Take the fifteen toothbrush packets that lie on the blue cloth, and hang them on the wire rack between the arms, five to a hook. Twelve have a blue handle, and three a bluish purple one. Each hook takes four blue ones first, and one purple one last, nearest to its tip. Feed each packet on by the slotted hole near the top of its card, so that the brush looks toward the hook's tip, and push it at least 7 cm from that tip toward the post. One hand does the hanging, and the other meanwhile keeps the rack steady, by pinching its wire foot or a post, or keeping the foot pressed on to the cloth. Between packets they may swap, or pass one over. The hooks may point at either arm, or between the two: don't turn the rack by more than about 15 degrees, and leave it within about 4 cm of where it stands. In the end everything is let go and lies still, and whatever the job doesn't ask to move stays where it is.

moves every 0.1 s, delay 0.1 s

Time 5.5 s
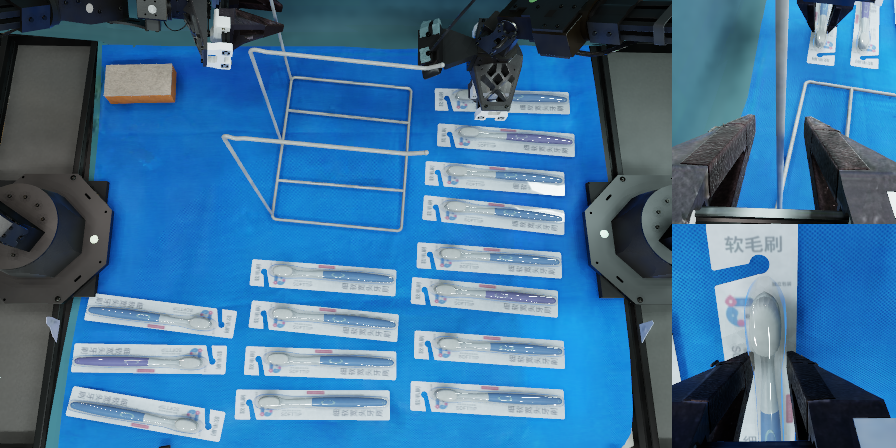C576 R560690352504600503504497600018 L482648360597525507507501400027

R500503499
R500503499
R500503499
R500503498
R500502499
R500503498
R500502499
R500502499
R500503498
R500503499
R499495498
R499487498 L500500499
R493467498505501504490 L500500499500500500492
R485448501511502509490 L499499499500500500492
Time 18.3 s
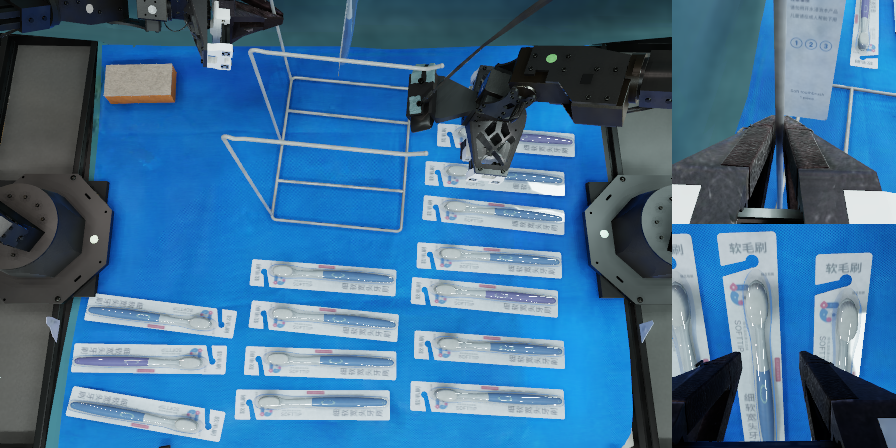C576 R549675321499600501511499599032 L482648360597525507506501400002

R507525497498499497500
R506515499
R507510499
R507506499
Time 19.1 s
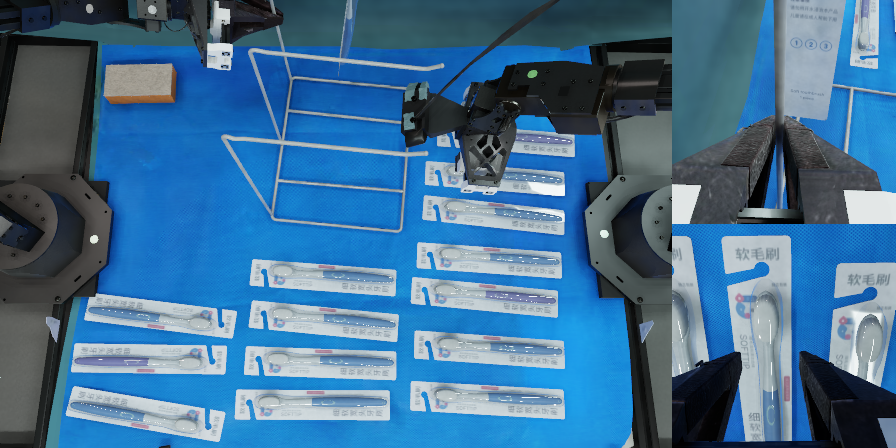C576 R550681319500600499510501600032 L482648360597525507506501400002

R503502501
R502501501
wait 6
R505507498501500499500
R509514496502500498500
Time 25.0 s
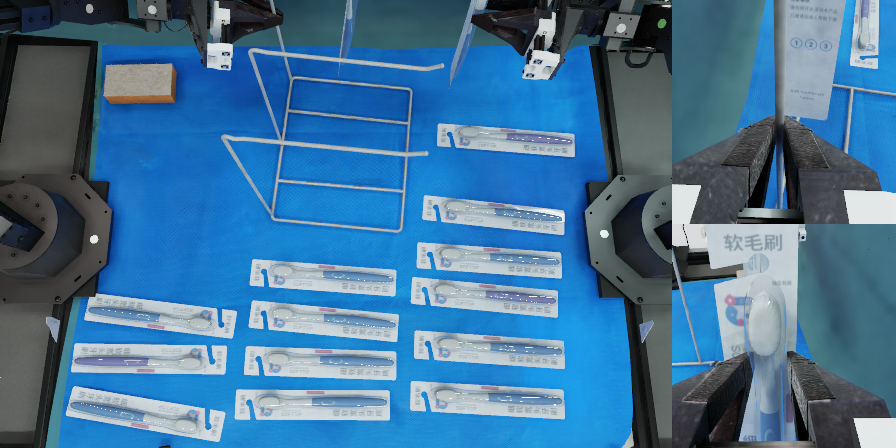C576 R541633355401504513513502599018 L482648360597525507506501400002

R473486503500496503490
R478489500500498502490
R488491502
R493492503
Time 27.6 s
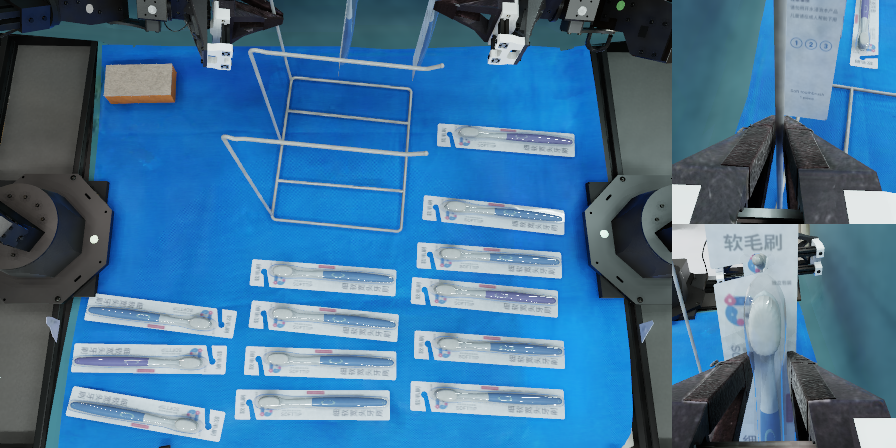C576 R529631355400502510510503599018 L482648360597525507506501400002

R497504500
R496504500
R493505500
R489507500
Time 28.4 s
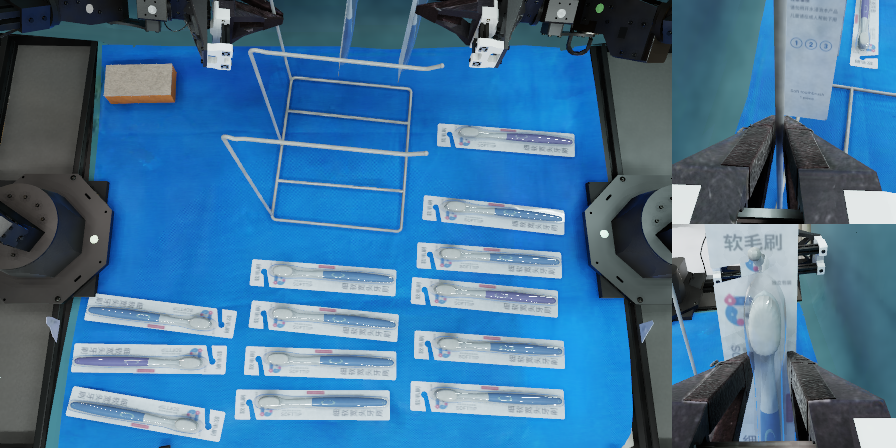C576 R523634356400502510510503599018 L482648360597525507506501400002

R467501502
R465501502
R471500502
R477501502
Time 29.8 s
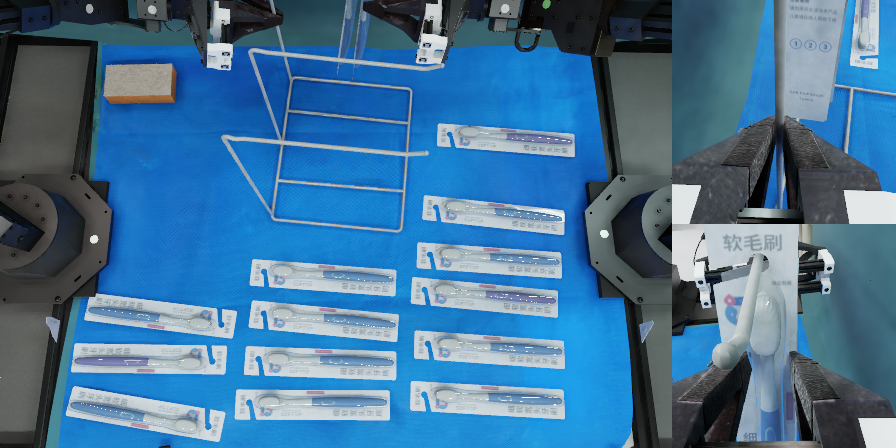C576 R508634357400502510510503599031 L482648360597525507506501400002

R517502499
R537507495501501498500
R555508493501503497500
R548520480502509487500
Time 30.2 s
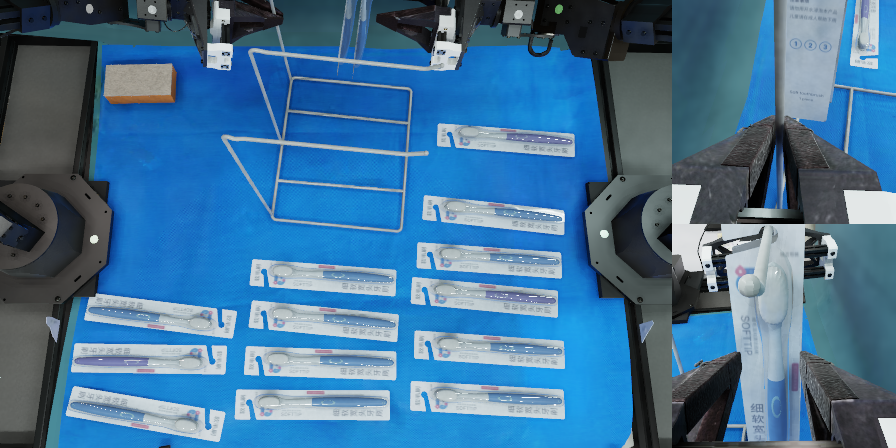C576 R517637355401505510510502599032 L482648360597525507506501400002

R532532467503514477500
R517539456502514471500
R512541452500512470500
R515540456499511469500
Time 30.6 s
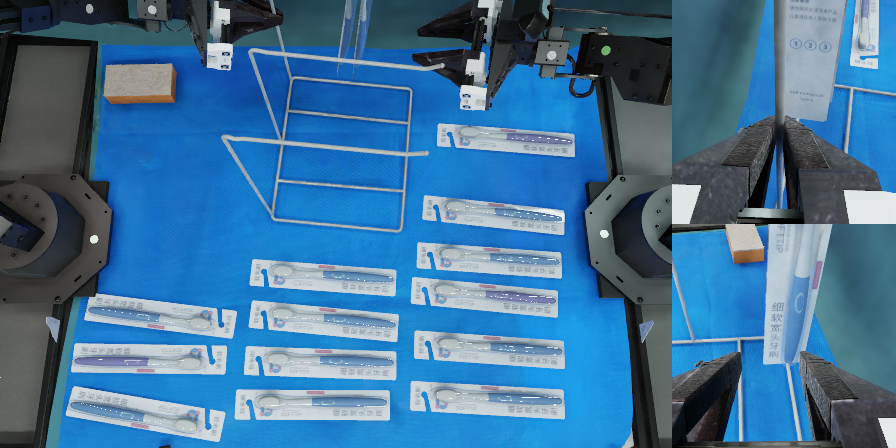C576 R526648343410533526525491596032 L482648360597525507506501400002

R519539458497510468500
R521535460494508466500
R522531460493505465500
R523526460488503465500
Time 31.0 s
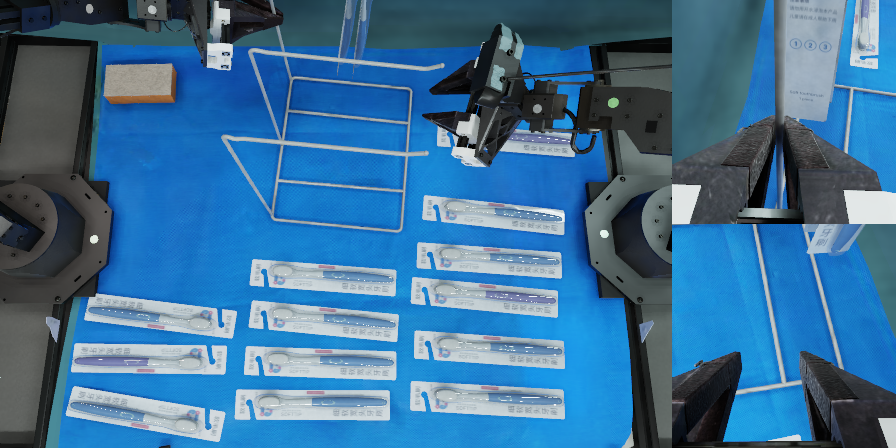C576 R533660329434568533527481594032 L482648360597525507506501400002

R524521460486501465500
R525518463485499465500
R525518464484498465500
R524518464483496466500
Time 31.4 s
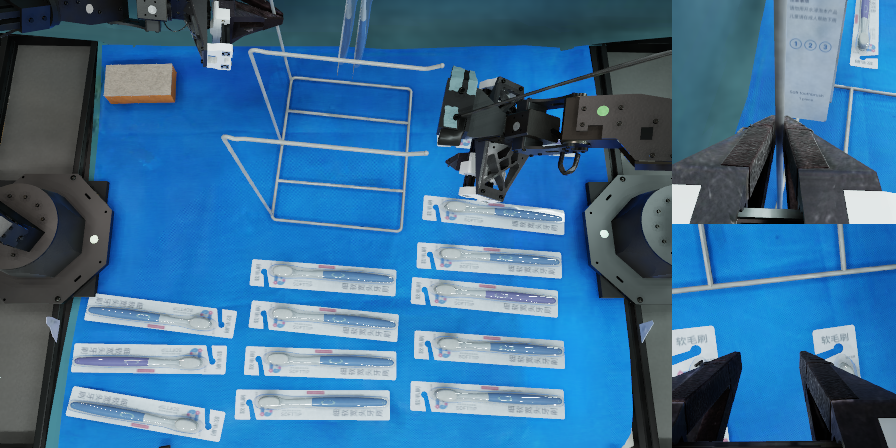C576 R542667315469593518519487597032 L482648360597525507506501400002

R524519464482495467500
R516527473487496477500
R510536484492498485500
R504532493496499493500
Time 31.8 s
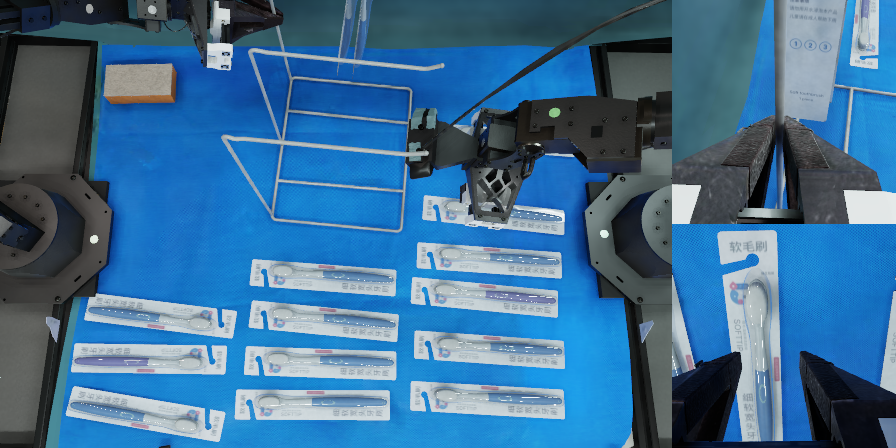C576 R549676305499600501512499599032 L482648360597525507506501400002

R503525497498500497500
R504515499
R505509499
R505506499
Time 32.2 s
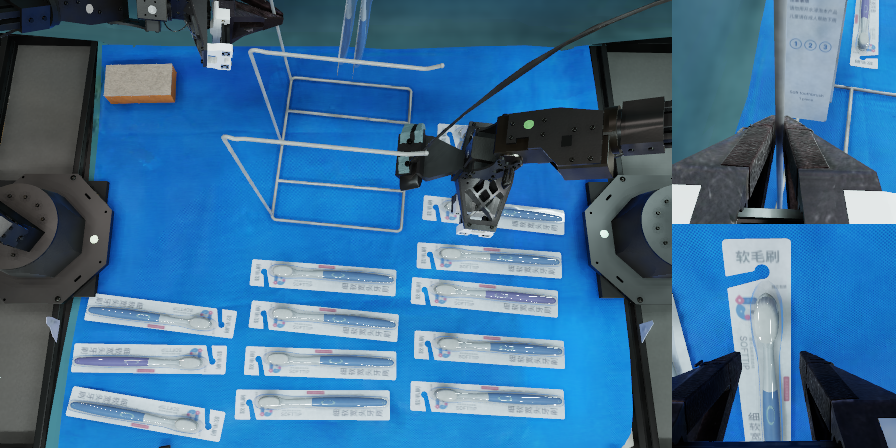C576 R548681305500600500512500599032 L482648360597525507506501400002

R506505500
R505504500
R505505500
R504503500
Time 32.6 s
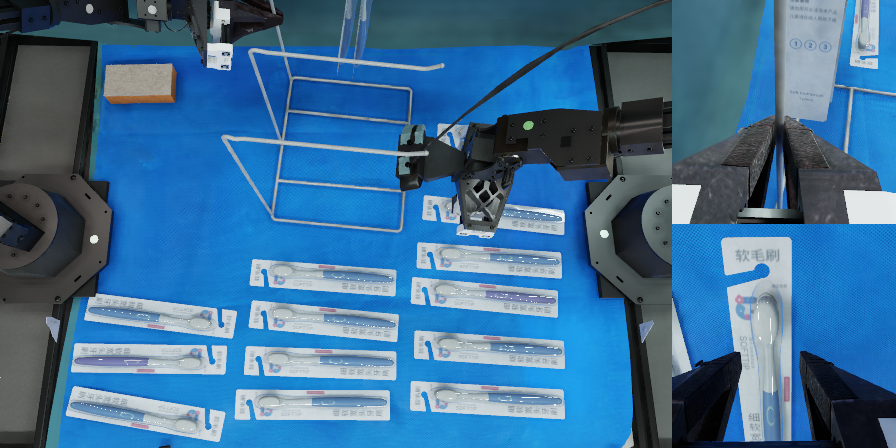C576 R549681305501600500512500599032 L482648360597525507506501400002

R502502500
hold
hold
R506507498
R512514496501500499500
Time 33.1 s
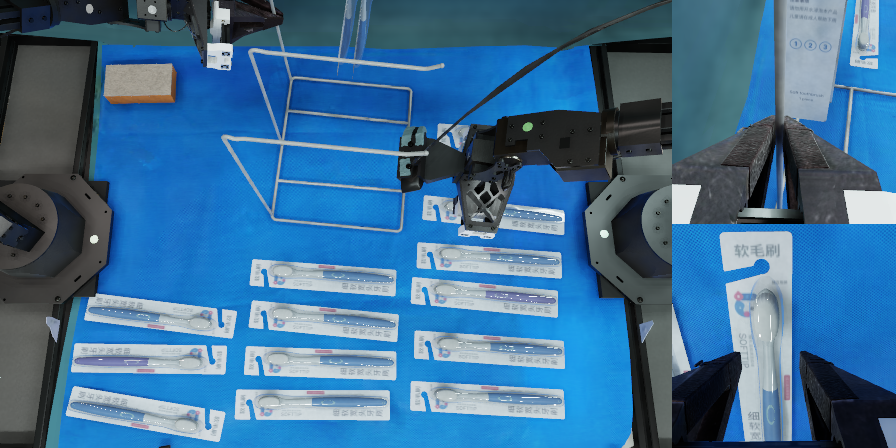C576 R550682304502600499512500599032 L482648360597525507506501400002

R510518497
R506519498
R502515499
R500510500
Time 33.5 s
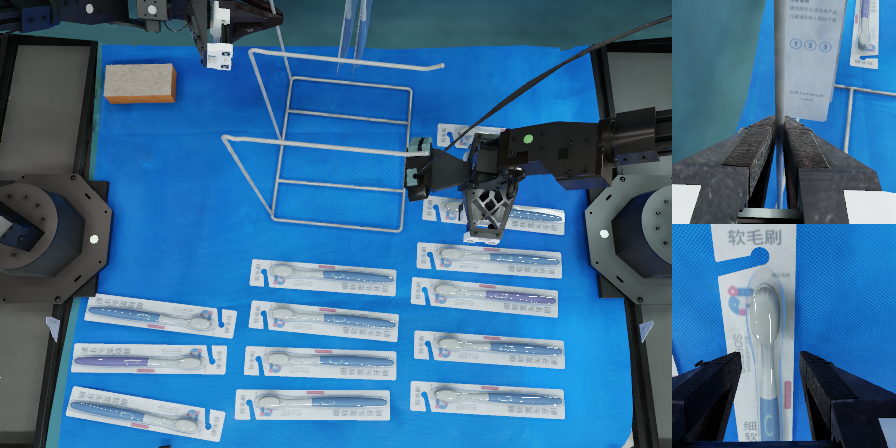C576 R553689304503600500511499599032 L482648360597525507506501400002

R500506500500501500493
R500504500500501500493
R500504499500501500494
R499505499
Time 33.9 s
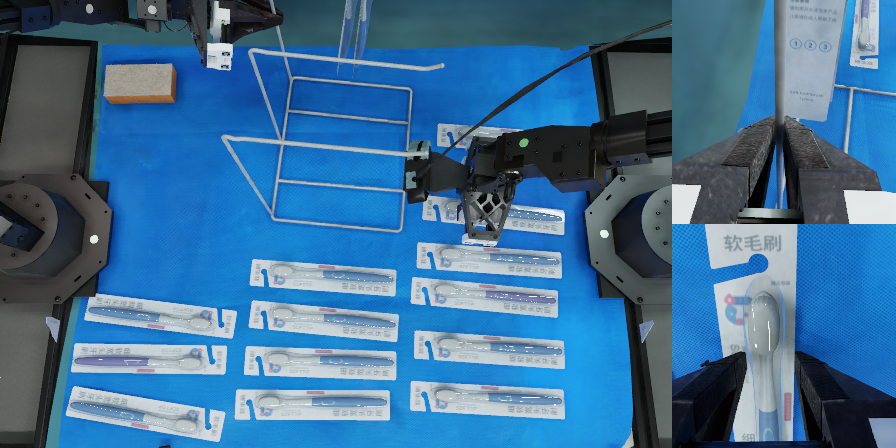C576 R553690304502600500511499599026 L482648360597525507506501400002

R499504500
R500503500
R500502500
R500501500
R501501499500500500483
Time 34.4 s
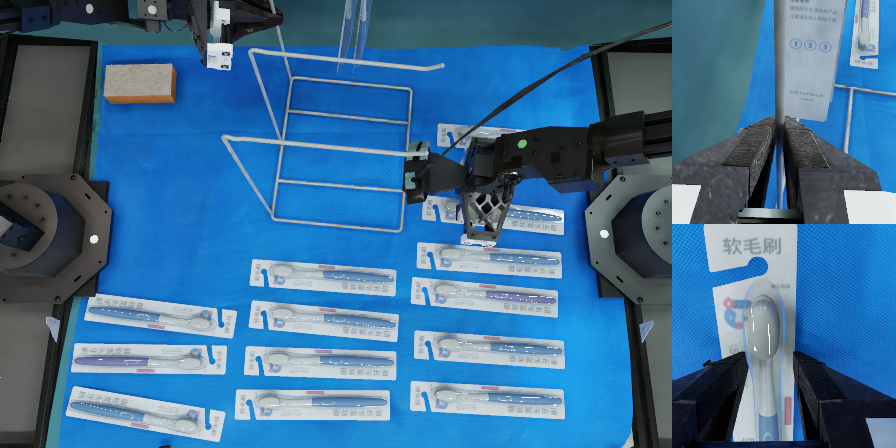C576 R552691304502600500511499599025 L482648360597525507506501400002

R501501499500500500483
R501501499500501499489
R501501499500501499490
R501501499500501499490
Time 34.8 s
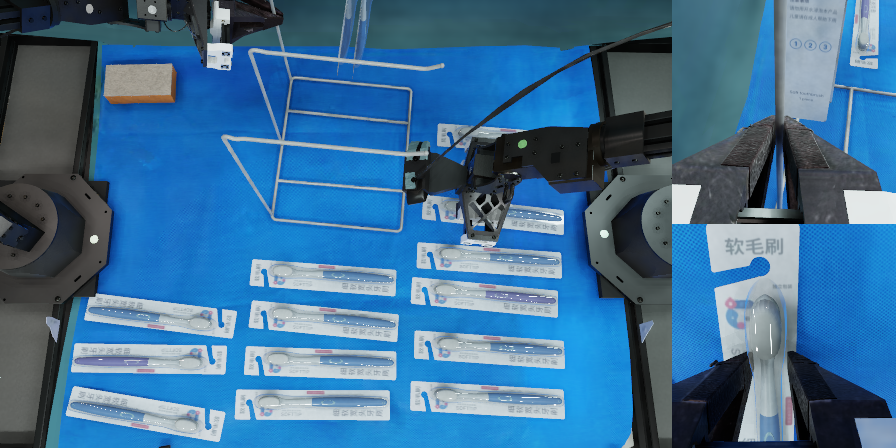C576 R552691304502600501511499599019 L482648360597525507506501400002

hold
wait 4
R500492500
R499484500
R495463507503501506490
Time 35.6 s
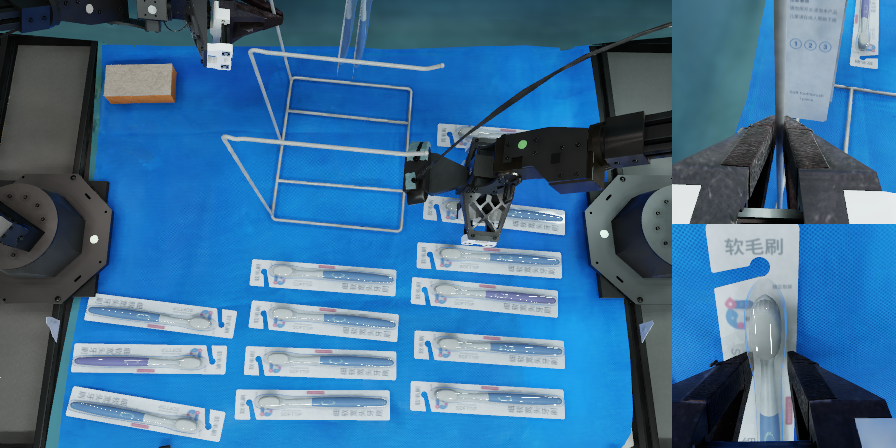C576 R554690304505600500511499599018 L482648360597525507506501400002

R488443514507502513490
R482436525513504524490
R480437534518505531490
R481443539519505534490
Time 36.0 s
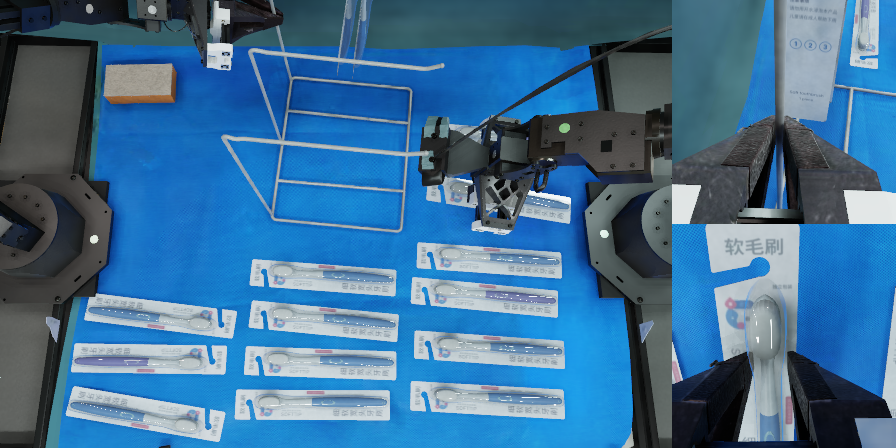C576 R549672310482598513516490598018 L482648360597525507506501400002

R483448539519505535490
R484453540518504535490
R483456540517503536490
R485460540514501536490
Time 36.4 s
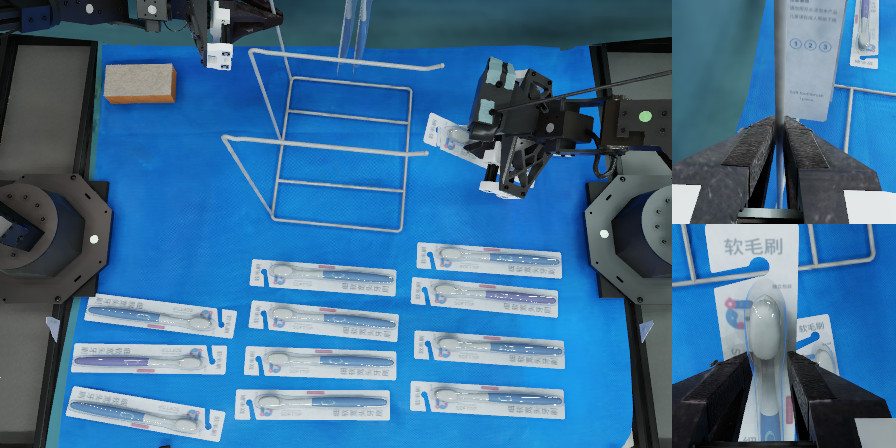C576 R543656323446577534529479593018 L482648360597525507506501400002

R487463539513498536490
R493470537509496533490
R498475534506495530490
R502479530503490525490
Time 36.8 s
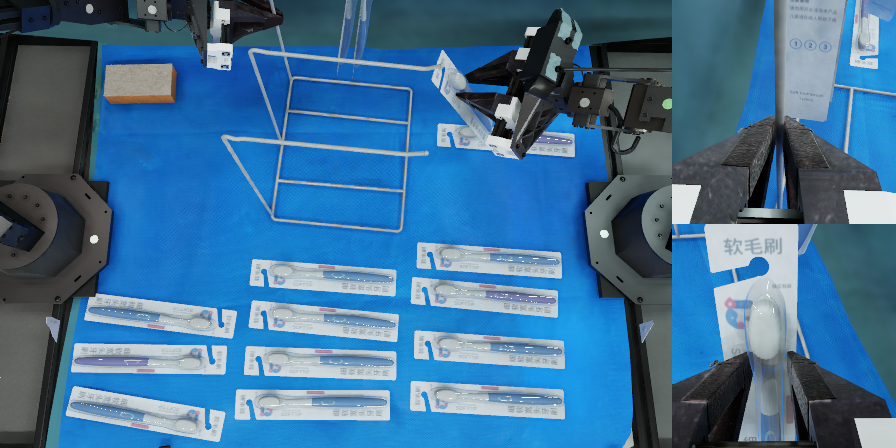C576 R540646337420544540536482592018 L482648360597525507506501400002

R503480528500488523490
R505477529498486522490
R506473530496484523490
R504465532496483523490
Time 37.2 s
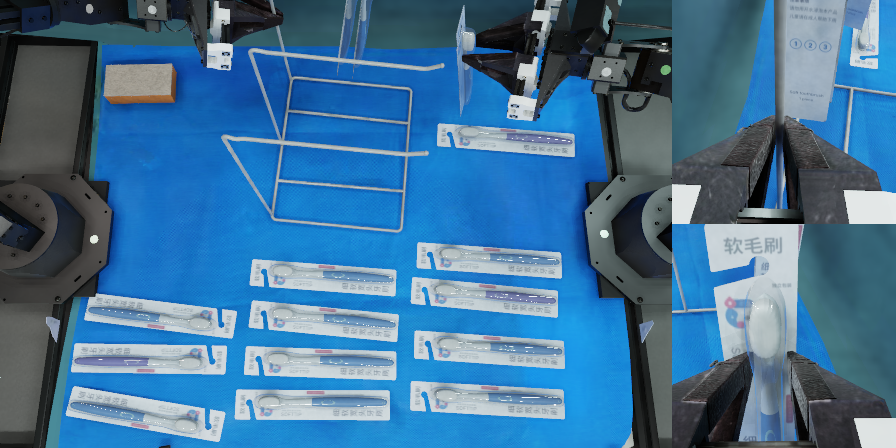C576 R541640347406521525525494597018 L482648360597525507506501400002

R502463531496483522490
R488470522498488515490
R475477513500494509490
R474484505501497505490
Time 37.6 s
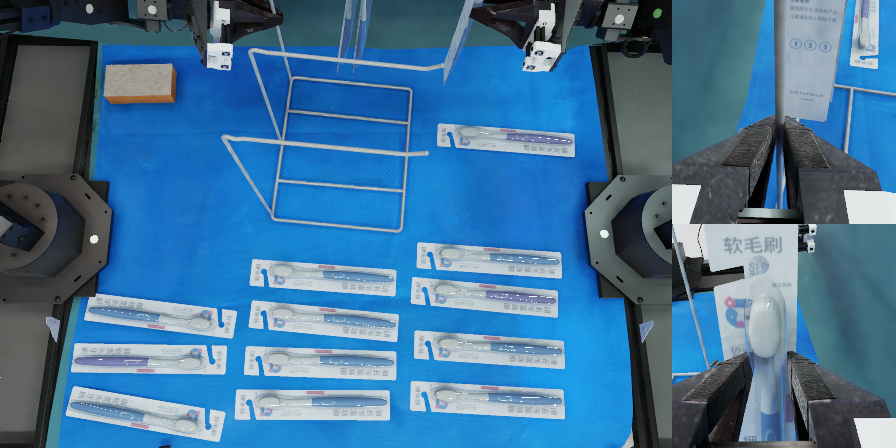C576 R538632355401504511511503599018 L482648360597525507506501400002

R479487502501499503490
R489489504
R495491504
R498491504
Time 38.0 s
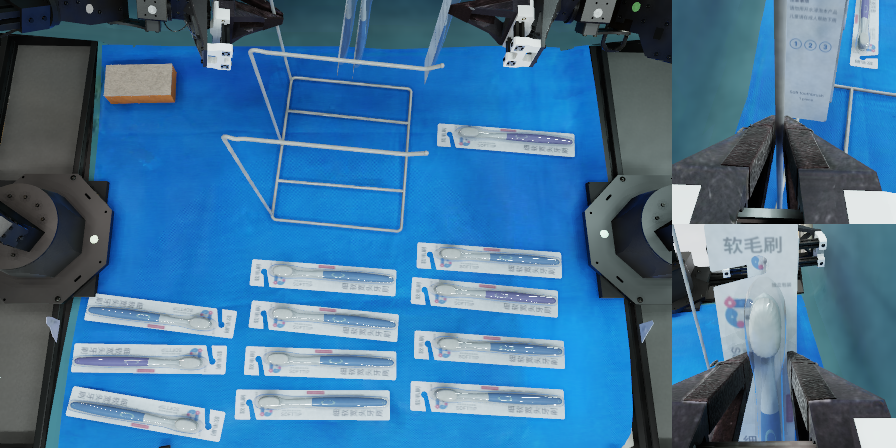C576 R534631354400503509509503600018 L482648360597525507506501400002

R498491504
R498491503
R498491504
R498493502
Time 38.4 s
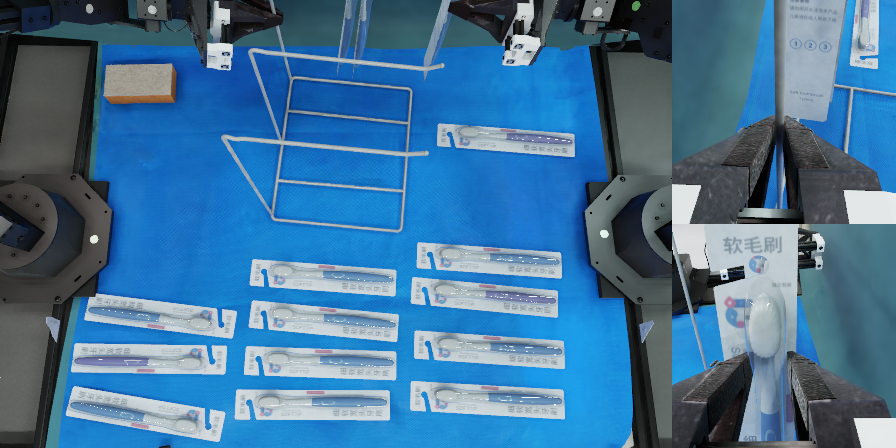C576 R533630355400503510510503599018 L482648360597525507506501400002

R499495502
R500497500
hold
hold
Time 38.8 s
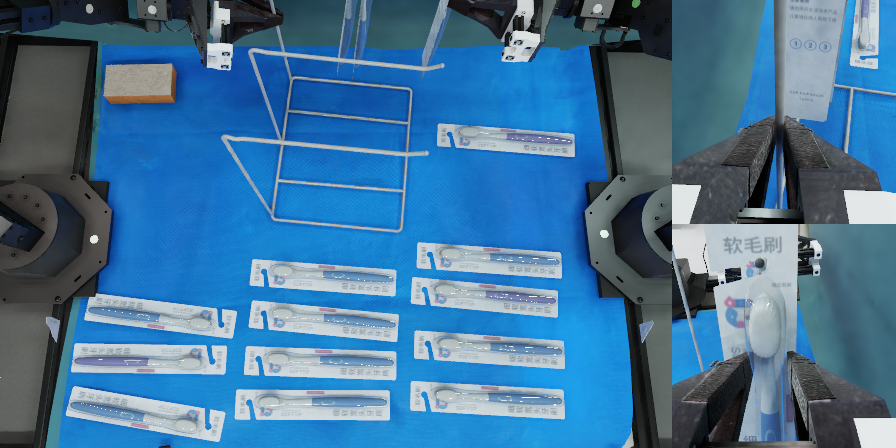C576 R533629355400502510510503599018 L482648360597525507506501400002

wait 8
R497503502
R493504501
R490506501
R489507500
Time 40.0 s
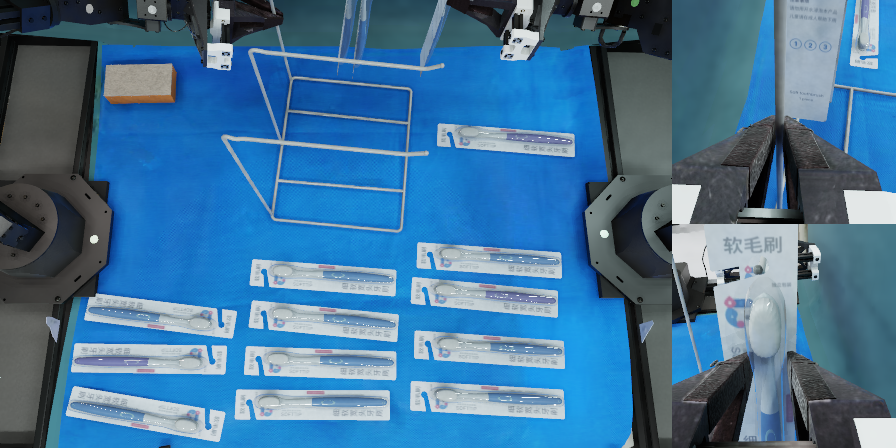C576 R532629355400501510510503599018 L482648360597525507506501400002

R491507500
R492507501
R495506501
R497505501
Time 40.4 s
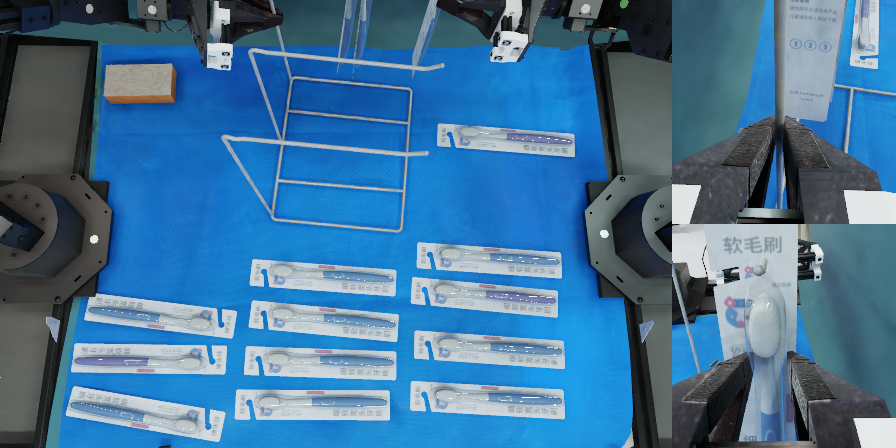C576 R530630355400501510510503599018 L482648360597525507506501400002

R498504501
R498504501
R498504500
R498504500
R499503499
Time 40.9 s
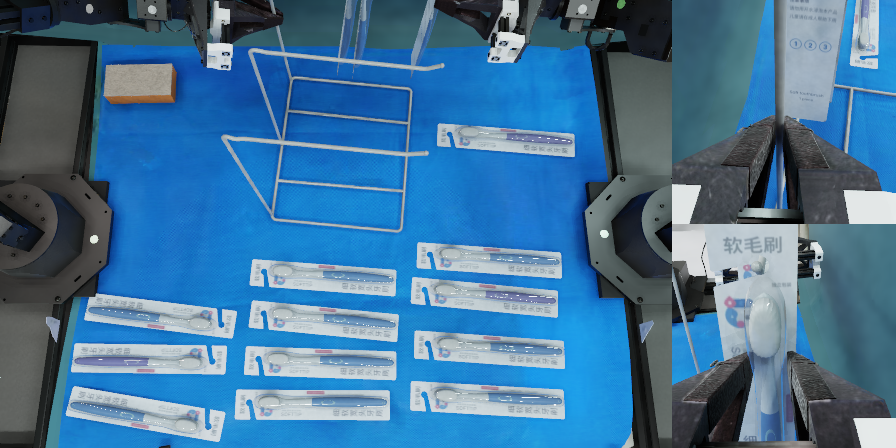C576 R529631355400501510510503599018 L482648360597525507506501400002

hold
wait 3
R499501499
R499503500
R497504500
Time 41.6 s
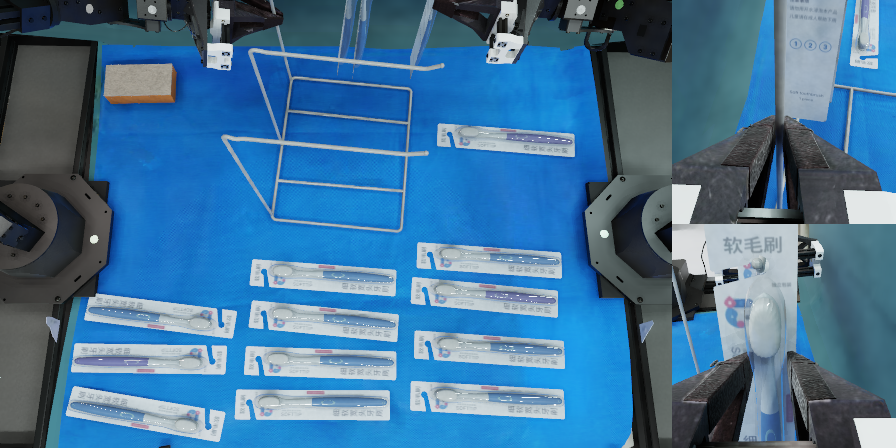C576 R529631356400502510510502599018 L482648360597525507506501400002

R496505500
R492506500
R489507501
R487505501
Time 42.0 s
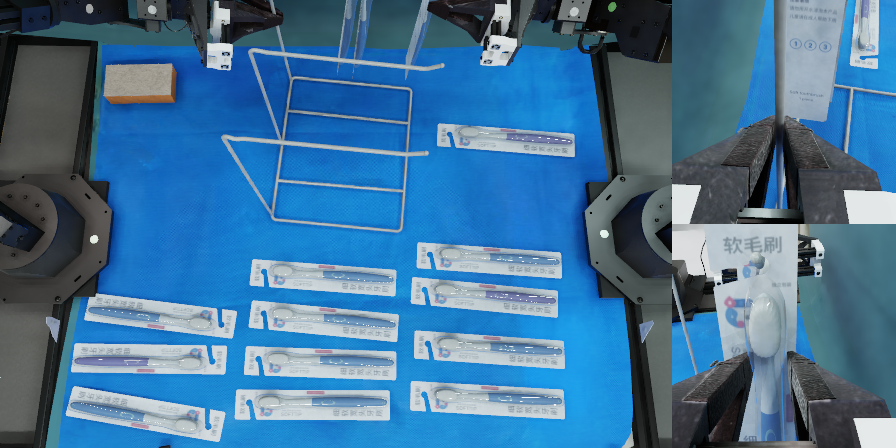C576 R526633355400501510510502599018 L482648360597525507506501400002

R487503501
R483501502
R478501502
R474500502
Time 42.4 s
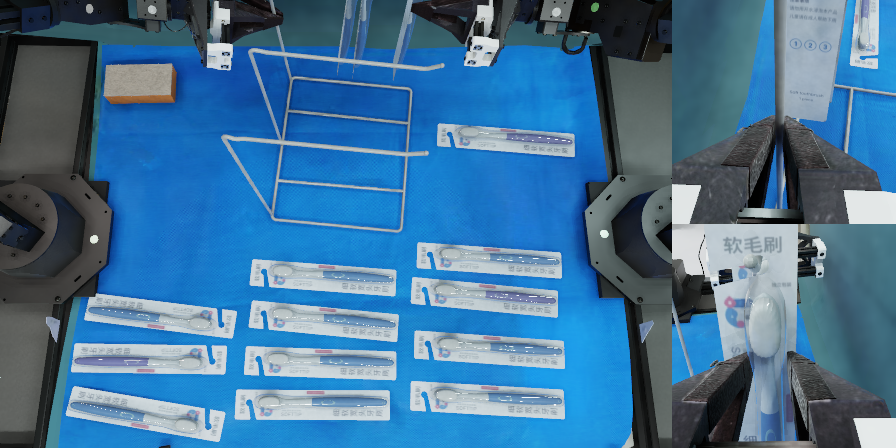C576 R521633356400501510510503599018 L482648360597525507506501400002

R472501502
R473501502
R475501502
R481501502
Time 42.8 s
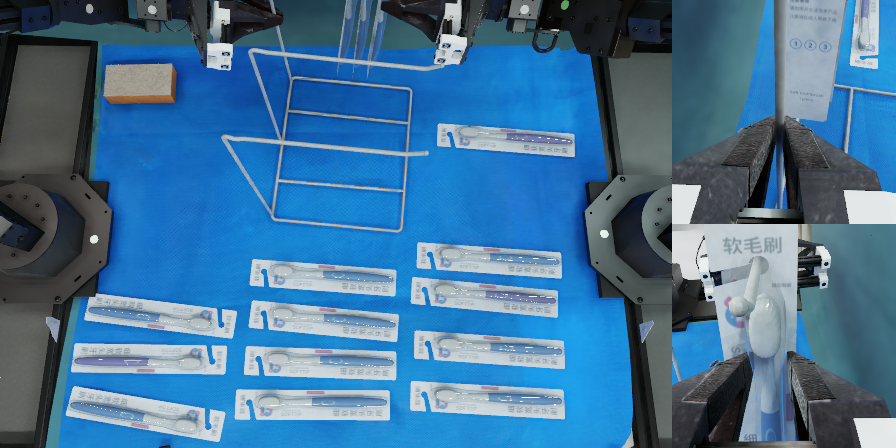C576 R511634357400502510510503599018 L482648360597525507506501400002

R485501501
R492501500
R496501500
hold
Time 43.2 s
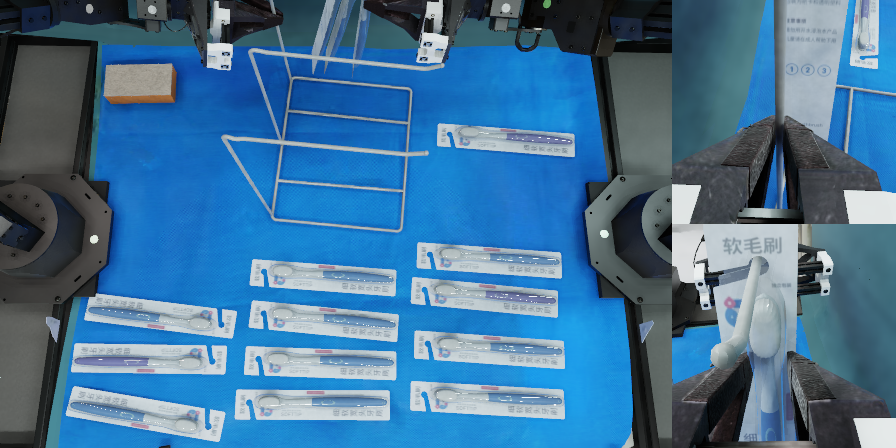C576 R508634357400501510510503599018 L482648360597525507506501400002

hold
hold
hold
hold
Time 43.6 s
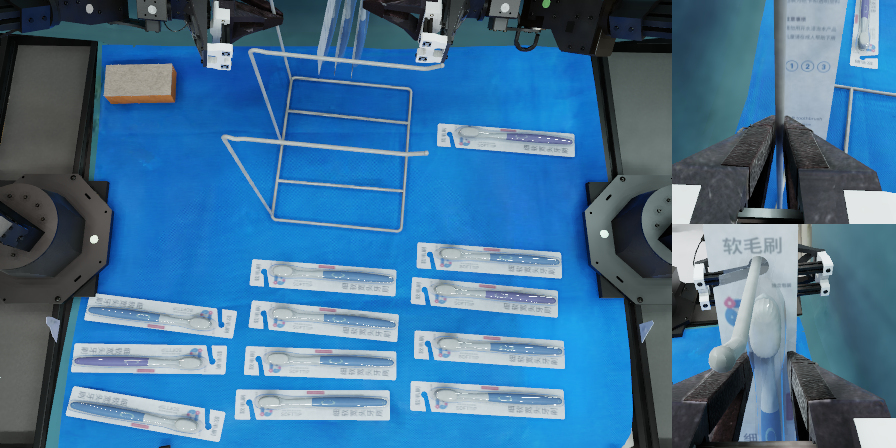C576 R508634357400502510510503599018 L482648360597525507506501400002

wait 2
R500501500500500500516
R501501500500500500516
R509501499500500500511
R517500499
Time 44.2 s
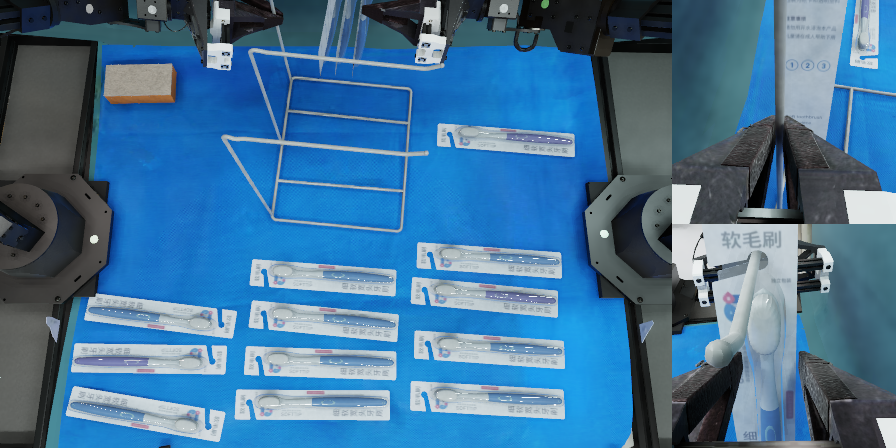C576 R508635357400502509509502600032 L482648360597525507506501400002

R537505494500501498500
R555507491501503497500
R546519473502508487500
R528529456502511478500
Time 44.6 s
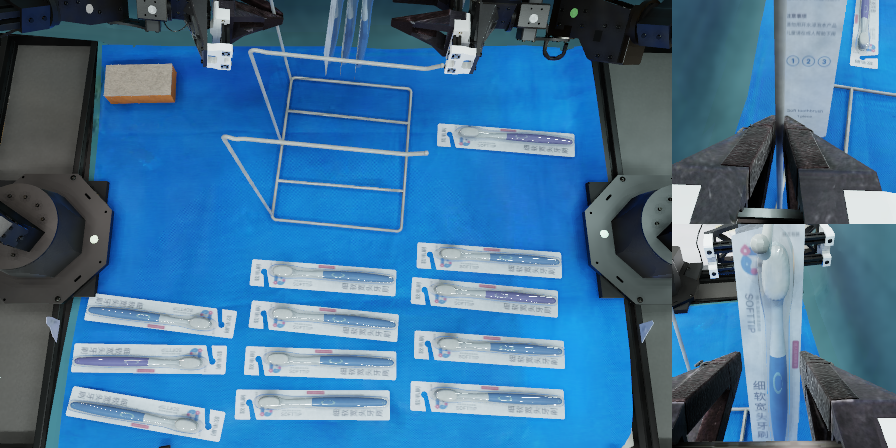C576 R522639354401509514514501599032 L482648360597525507506501400002

R513535442501510472500
R509538440500509471500
R514537444499509470500
R517537446497508469500
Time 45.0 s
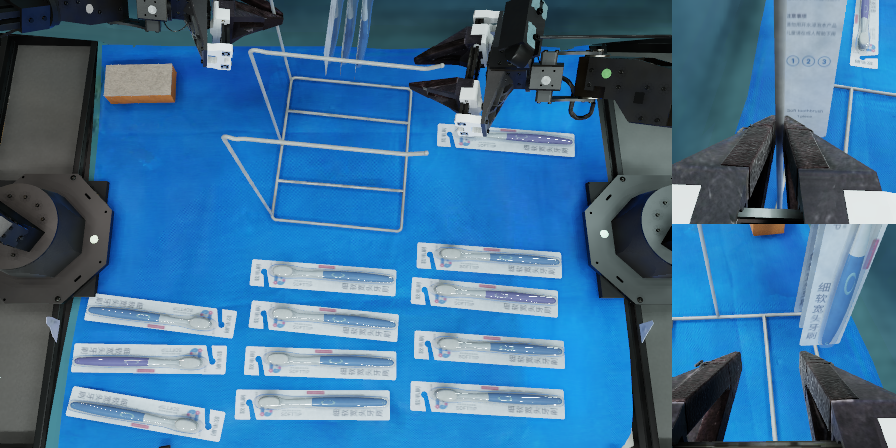C576 R525651334413542525523491597032 L482648360597525507506501400002

R519533447495505468500
R520530447494503466500
R521525447490501465500
R522520447489500465500
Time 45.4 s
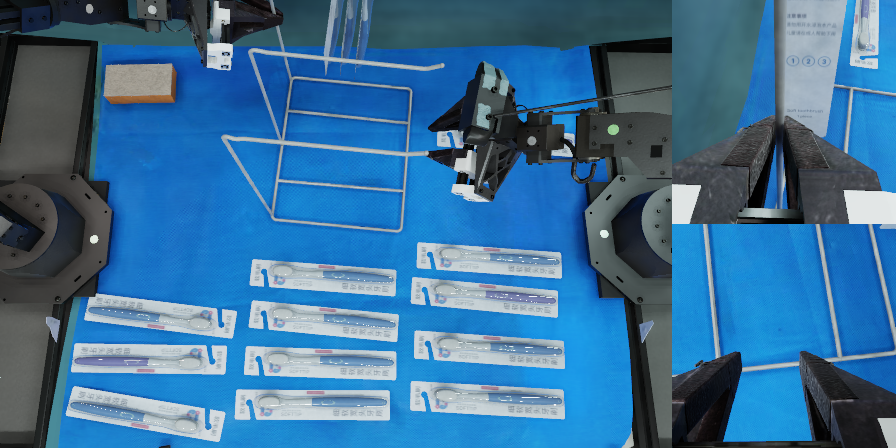C576 R533662315439576524521486597032 L482648360597525507506501400002

R523519448487499464500
R523518448487498464500
R523518449487496464500
R523518448487495465500
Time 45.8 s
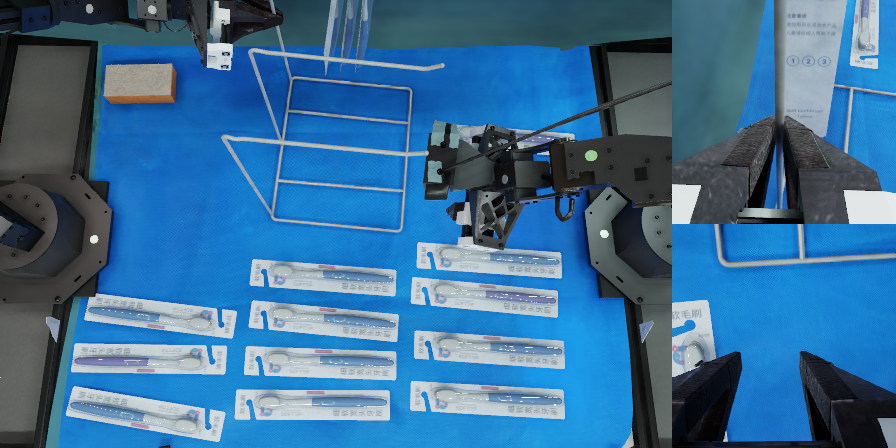C576 R541669296478597510513493599032 L482648360597525507506501400002

R516527463490496475500
R509535476494498485500
R504531490497499494500
R502523497
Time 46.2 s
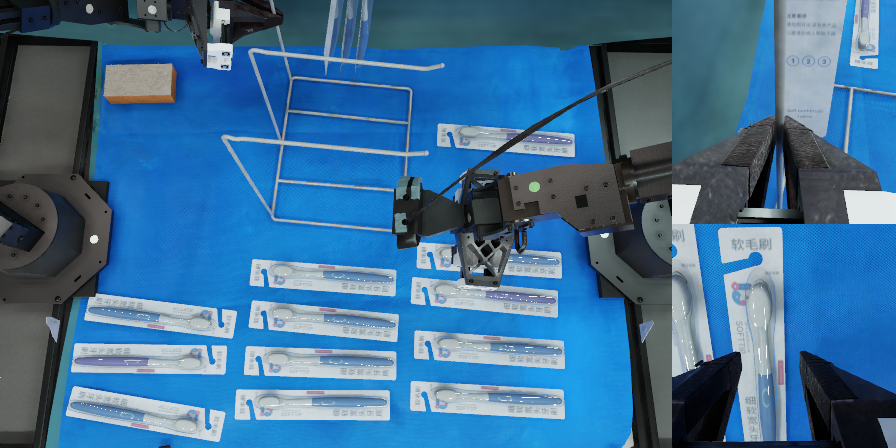C576 R545678286501600501508499600032 L482648360597525507506501400002

R504514500
R504508500
R504505501
R505504501
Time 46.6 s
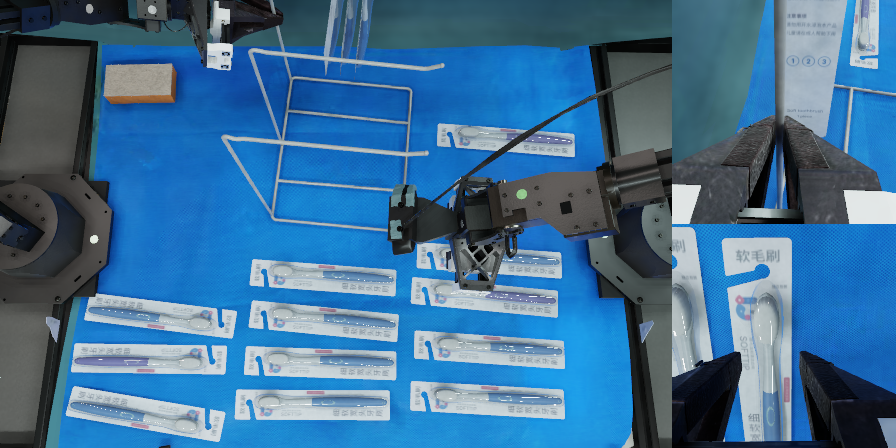C576 R545681286500600500508500600032 L482648360597525507506501400002

R505503501
R505503500
R503502501
R502501501
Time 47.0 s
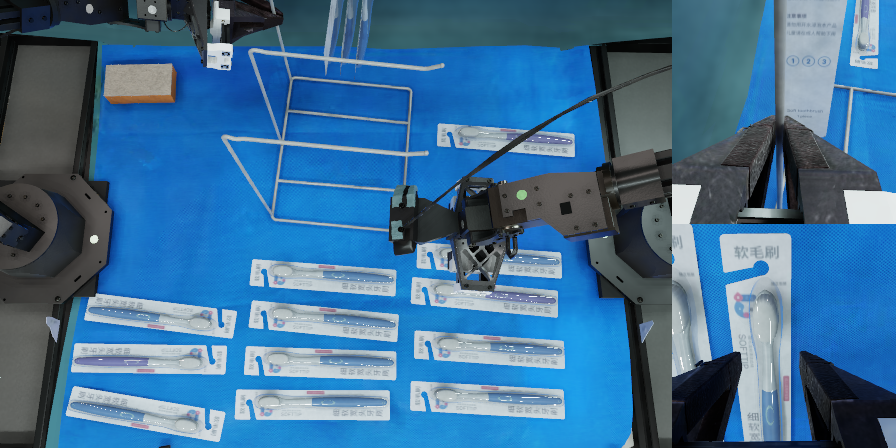C576 R546682286501600500508500600032 L482648360597525507506501400002

hold
hold
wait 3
R505507498
R511514496500500499500
